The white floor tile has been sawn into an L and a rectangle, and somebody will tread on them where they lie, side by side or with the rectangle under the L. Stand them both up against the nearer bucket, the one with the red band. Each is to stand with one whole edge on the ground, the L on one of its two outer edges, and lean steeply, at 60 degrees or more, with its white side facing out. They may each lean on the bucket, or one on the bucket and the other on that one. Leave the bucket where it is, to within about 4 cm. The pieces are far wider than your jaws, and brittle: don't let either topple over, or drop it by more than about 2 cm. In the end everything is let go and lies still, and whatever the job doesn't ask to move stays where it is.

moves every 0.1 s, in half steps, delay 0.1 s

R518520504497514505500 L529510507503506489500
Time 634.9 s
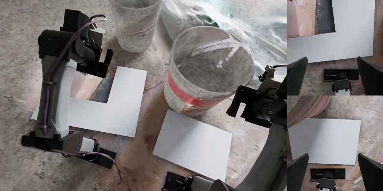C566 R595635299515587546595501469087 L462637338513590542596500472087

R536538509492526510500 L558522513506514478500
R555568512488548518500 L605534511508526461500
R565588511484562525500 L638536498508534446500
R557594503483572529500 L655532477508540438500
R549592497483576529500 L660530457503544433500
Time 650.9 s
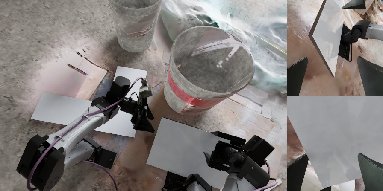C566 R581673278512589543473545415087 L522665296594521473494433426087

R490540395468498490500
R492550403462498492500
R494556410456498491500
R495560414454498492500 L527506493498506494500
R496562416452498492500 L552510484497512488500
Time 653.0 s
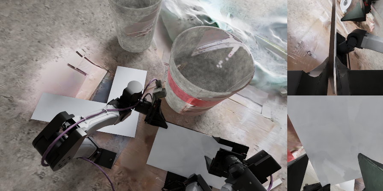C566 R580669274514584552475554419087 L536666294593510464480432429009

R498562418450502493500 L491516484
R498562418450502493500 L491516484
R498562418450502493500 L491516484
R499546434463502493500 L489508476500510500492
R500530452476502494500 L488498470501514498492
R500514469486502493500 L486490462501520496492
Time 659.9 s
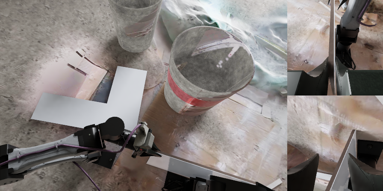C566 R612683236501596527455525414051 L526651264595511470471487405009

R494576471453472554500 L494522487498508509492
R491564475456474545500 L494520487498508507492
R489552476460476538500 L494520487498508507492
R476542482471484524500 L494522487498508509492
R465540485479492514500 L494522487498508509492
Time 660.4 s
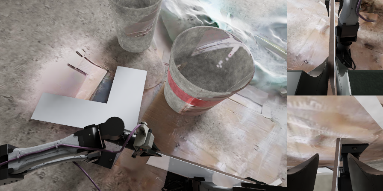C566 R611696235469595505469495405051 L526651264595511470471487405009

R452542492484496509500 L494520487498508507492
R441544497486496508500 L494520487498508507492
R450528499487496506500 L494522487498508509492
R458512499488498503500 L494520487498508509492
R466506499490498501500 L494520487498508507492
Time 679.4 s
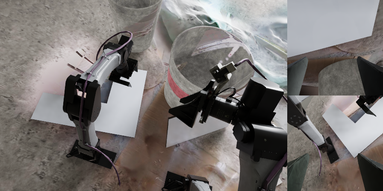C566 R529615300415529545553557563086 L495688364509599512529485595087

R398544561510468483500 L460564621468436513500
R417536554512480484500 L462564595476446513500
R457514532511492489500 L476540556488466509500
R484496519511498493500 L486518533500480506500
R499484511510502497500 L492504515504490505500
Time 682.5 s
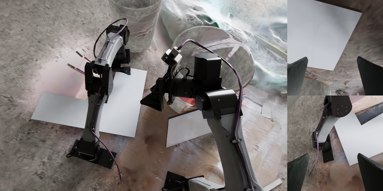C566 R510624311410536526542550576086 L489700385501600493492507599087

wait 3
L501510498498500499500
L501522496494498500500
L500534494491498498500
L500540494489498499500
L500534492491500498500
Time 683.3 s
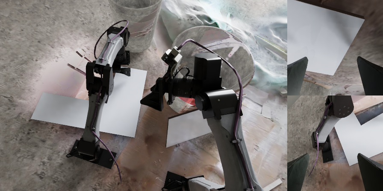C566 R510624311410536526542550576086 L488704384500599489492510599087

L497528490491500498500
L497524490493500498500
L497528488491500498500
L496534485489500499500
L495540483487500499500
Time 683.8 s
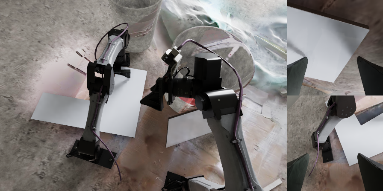C566 R510624311410536526542550576086 L488707383499599487492513599087

L496538476485500500500
L496536470485500500500
L494532464485502500500
L495530458484502500500
L495528452482504501500
L494526448482504501500
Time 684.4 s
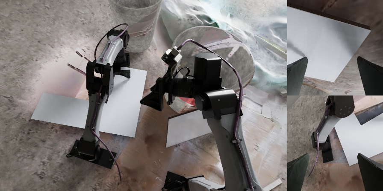C566 R510624311410536526542550576086 L488707382501599487491513599087

L495528443478506502500
L496528439474508503500
L496530433471510502500
L498532430469510502500
L497530420469516502500
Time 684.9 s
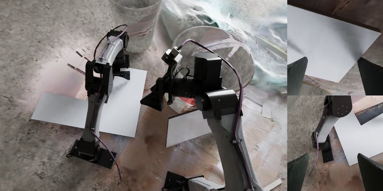C566 R510624311410536526542550576086 L488707380501599485492515598088

L497528412469522500500
L495524404469526500500
L496524393467530501500
L496522387465530501500
L496522387466532503500
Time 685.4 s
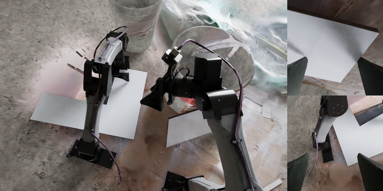C566 R510624311410536526542550576086 L487707377501599485499515599088

L496522387466532503500
L494522388466534505500
L494522388466534505500
L494522388466536505500
L492522386466536505500
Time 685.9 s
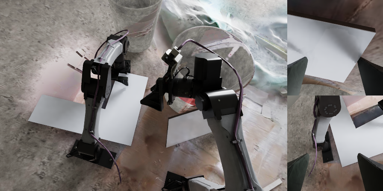C566 R510624311410536526542550576086 L488706370500598483510517598088

L492522386468536505500
L491522384466536505500
L489520385467538507500
L489520385467538507500
L487520383467538507500
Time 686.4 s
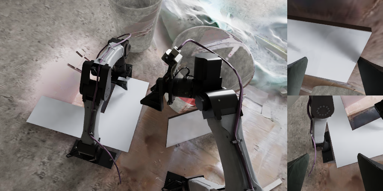C566 R510624311410536526542550576086 L488706363499598481522519596088

L488520385464534506500
L486522388460530507500
L488522387458526505500
L488522379454528506500
L488522379454528506500
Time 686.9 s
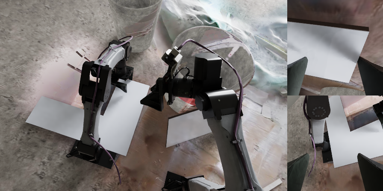C566 R510624311410536526542550576086 L488706360497598481528519594088

L488522381454526506500
L488522381454526506500
L488522381454526506500
L488522404464522506500
L486520427473518507500
L486518442479514508500
L486518456486510510500
L484518465490508509500
L483520461488508509500
L485518469492508508500
L487516476494506508500
L488514480496506507500
L492512486498504507500
L494512491500504506500
L495510497502504506500
L496510501502502506500
L496508499502502506500
L496508499502502506500
L496508499502502506500
L496508499502502506500
L496508499502502506500
L495508497502502506500
L495508497
L495508497
L495508497
L495508497
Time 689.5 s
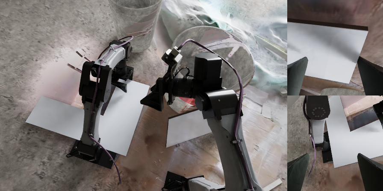C566 R510624311410536526542550576086 L488706360496598481529519594087

L495508497
L495508497
L495508497
R504500499 L491522488496502507500
R506500498 L487534481492502510500
R506500498 L482536465487504512500
R506500498 L478536450480508512500
R506500498 L476534436474510511500
R506500498 L474532426468512513500
R503498497 L473526416466514511500
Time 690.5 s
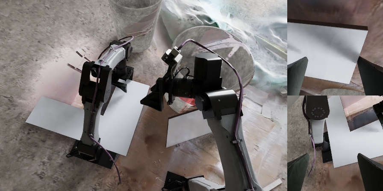C566 R510624311410536526542549576086 L488706360495598482529519594087

L471522408462516512500
L472516404459518511500
L474510397459520509500
L476502397458522507500
L478496394458522505500
L480490396459522503500
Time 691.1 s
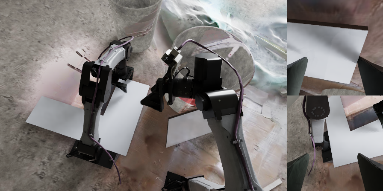C566 R510624311410536526542549576086 L488706360495598482529519594088

L482484395459524503500
L482476395465524501500
L482466395469524500500
L481450393475522499500
L481434391481522497500
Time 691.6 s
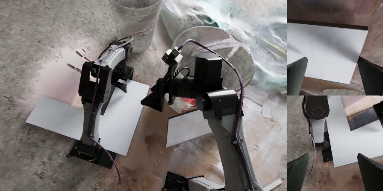C566 R510624311410535526541549576086 L488706360496599483530517594088

L480414389486522495500
L478398388490524494500
L478414388482524496500
L477418386486524495500
L476418382490524494500
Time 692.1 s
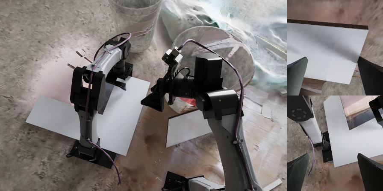C566 R510624311410535526541549576086 L488695359499600497530503595088

L475406376496524495500
L475422378489524497500
L475430376491524496500
L474440374493524498500
L473432369499522496500
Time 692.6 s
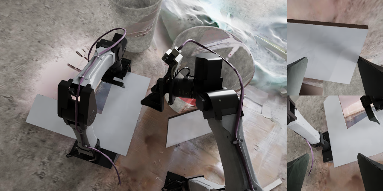C566 R510624311410535526541549576086 L487681356504599514529486595088

L469424363501522496500
L469432363501522498500
L469446363501522498500
L467456364502522499500
L467464364502522499500
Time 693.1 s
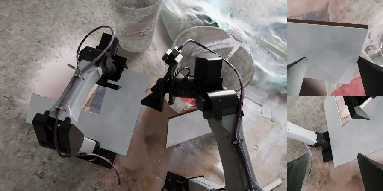C566 R510624311410535526541549576086 L485661348510593536528462588088

L469470363502522499500
L469478363502520501500
L468486366502520501500
L468494366502520501500
L466500368503518503500
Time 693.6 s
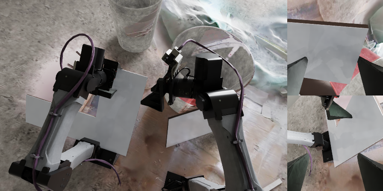C566 R510624311410535526541549576086 L481645335516581557524441577088

L468510376502518506500
L471518384500516506500
L472530396496514507500
L474538405494514510500
L480550425487512512500
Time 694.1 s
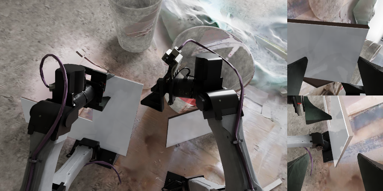C566 R510624311410535526541549576086 L477633321522567571520425564088

L486562440479512516500
R475510507501492504500 L489568451476512517500
R450520514502484508500 L489568453476512517500
R431532519501478510500 L489568453476512517500
R417554516491474511500 L489568453476512517500
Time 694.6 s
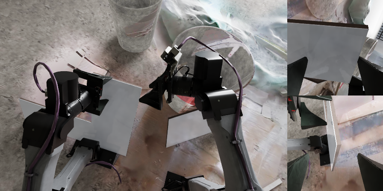C566 R507621312408531526537544582086 L476631318523563574519422560088

R439560512481482505460 L490568455476512517500
R466554503478490502460 L490570455476512517500
R481538499484496500460 L489570453476512517500
R485532498487496499460 L489568453476512517500
R487532497487496499461 L489568453476512517500
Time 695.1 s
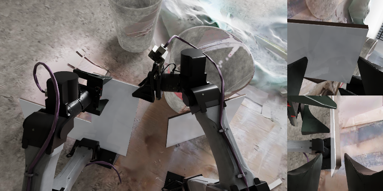C566 R500624315406528518530545584029 L476631318523563574519422560088

R486530495487494499481 L490570455476512517500
R483526490488492501490 L490572457474512518500
R483526490490492501490 L490570457474512518500
R483528490490492501490 L490572457474512518500
R483528490490492501490 L490572457474512518500
R483528490490492501490 L490572457474512518500
R483528490490492501490 L490572457474512518500
R483528490490492501490 L490572457474512518500
R485526490489494499490 L490570457474512518500
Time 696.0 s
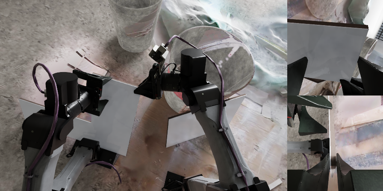C566 R500625316406527519530546583011 L476631318523563574519422560088

R485528492489494499490 L490572457474512518500
R485526492489494499490 L490572457474512518500
R483526492489494499490 L490572457474512518500
R480518481490488503490 L493552467481510513500
R477510469489484505490 L496534476488508508500
R474500457489480507490 L498516484495506504500
R469492446489474511490 L500498492502502499500
R469492448489474511490 L501470496
R472494450488476509490 L501444498502502499500
R473496453492478508491 L504436501505502496500
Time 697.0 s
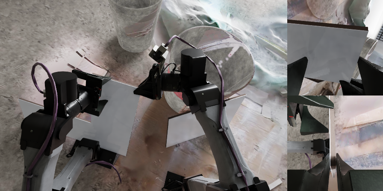C566 R500624315405526517528548583009 L475630318522564573519423561088

R474498457493480506491 L478450502511504495500
R474498457493480506491 L448468500511506495500
R474498457493480506491 L441474495513514494500
R474498457493480506491 L461470494519530495500
R474498457493480506491 L471468500520538497500
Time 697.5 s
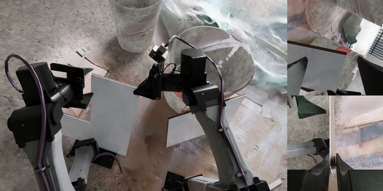C566 R500624314405526516528549583009 L459625322510565575508424565088

R474498457493480506491 L474466505518540499500
R475498461493480506492 L468464511517538502500
R475500461493482506492 L461466515518534504500
R470492442501484502492 L484464509522528506500
R464484421508486498492 L507468502522524506500
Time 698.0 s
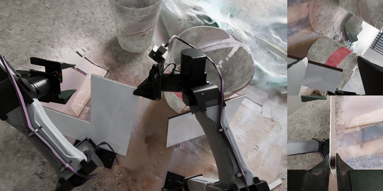C566 R499624313404525515526548584009 L444626326520568571510427567088

R460478405515488496492 L526462491522520506500
R459482403517490493492 L526464491519514503500
R467494430507490496492 L525468493519512501500
R470502442505492495492 L523470494517510502500
R471506448503492495492 L523470494516510500500
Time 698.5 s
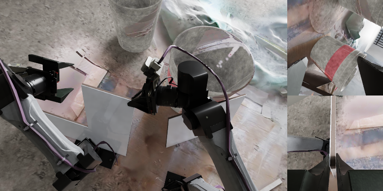C566 R495618301405527518527534590009 L444625326521566572515425565088

R471506446505494495492 L523472494516510500500
R476512459501494496492 L523472494516510500500
R478514466499494496492 L521472494516510500500
R480516470496494495492 L521472494516510500500
R480518470496494495492 L521472494516508500500
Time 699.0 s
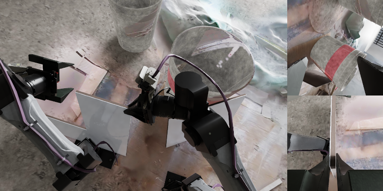C566 R493615293406527521528526592009 L444625326522566572515425564088

R481518474496496495492 L523472494516508500500
R481520476496496495492 L523472494515508500500
R481520476496496495492 L521472494515508500500
R482520478496496495492 L521472494515508500500
R484522486495496495492 L521472494516508500500
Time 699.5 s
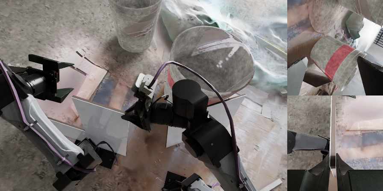C566 R491614289406528522528521594009 L444625326522566572515425564088

R485524492493496496492 L521472494516508500500
R486524495491496496492 L523472494515508500500
R486524495491496496492 L523472494515508500500
R486524495491496496492 L521472494515508500500
R486524495491496496492 L521472494515508500500
R486524495491496496492 L521472494516508500500
R487524497491496496492 L521472494516508500500
R487524497491496496492 L523472494515508500500
R487524497491496496492 L521472494515508500500
R487524497491496496492 L521472494515508500500
R487524497491496496492 L521472494516508500500
R487524497491496496492 L521472494516508500500
R487524497491496496492 L521472494515508500500
R488524501489496497492 L491504474497508511468
R489522505489496497492 L458536453479506522468
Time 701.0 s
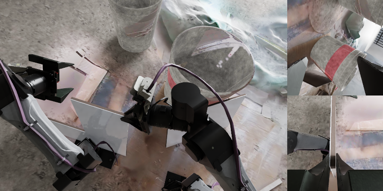C566 R491614288407528522528520594009 L444625326522567571515426565080

R490522509487496497492 L424570442460504538483
R491520513487496497492 L406588436450506551500
R492520517485496500492 L408598428440506556500
R492518517485496500492 L413604422430504556500
R491518513485496500492 L423608423423500554500
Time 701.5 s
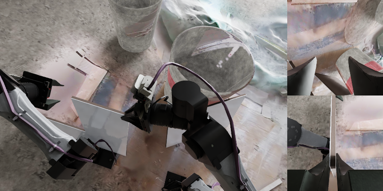C566 R491614289407528522528521594009 L429641315503589545526456586056

R491518511487496499492 L433606427421498553500
R489518507487496499492 L446598432421494553500
R489516507489496499492 L453588434423490552500
R489516507489496499492 L466578443448490539500
R489516507489496499492 L475572453474490526500
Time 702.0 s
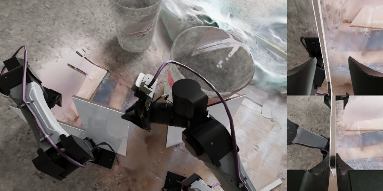C566 R492614289406528522528522593009 L418663304473596496533513593056

R489516507489496499492 L490562461491494513500
R489516505489496499492 L504554468500498506500
R489516505489496499492 L508542475
R489516507489496499492 L509536479
R489516505489496499492 L508532483
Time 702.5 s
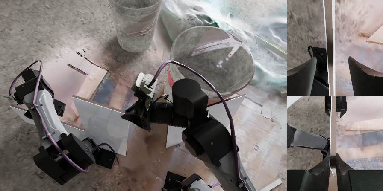C566 R492614289406528522528522593009 L415676299465593487528524593056

R489516505489496499492 L508534485
R489516505489496499492 L507522488
R489516507489496499492 L508510490
R489516505489496499492 L507500494504504499460
R489516505489496499492 L507500496504504499460
